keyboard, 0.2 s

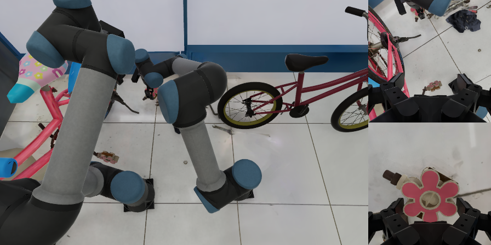R -191 1021 726, 9 100 -2, 24 -1 97, 83. L -267 584 485, 0 100 1, 83 1 -56, 85. Camera 1054, -2 89 46, 100 2 0

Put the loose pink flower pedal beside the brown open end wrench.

R> f2 x39
